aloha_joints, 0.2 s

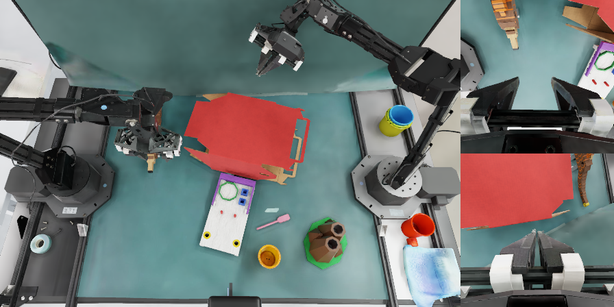R joints -47 13 -11 31 80 -124, 264 -79 232, -26 48 -84, 33 86 39, 0. L joints 6 -16 28 0 78 -79, 24 201 178, -1 1 -100, -9 -100 -1, 49. Camera -304 -1 906, 42 1 -91, 0 -100 -1
[0.101, -0.280, 0.488, -0.006, 1.363, -1.380, 0.75, -0.819, 0.232, -0.200, 0.547, 1.396, -2.164, 0.00]

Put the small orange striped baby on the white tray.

[0.256, -0.341, 0.538, -0.008, 1.366, -1.266, 0.69, -0.819, 0.232, -0.200, 0.547, 1.396, -2.164, 0.00]
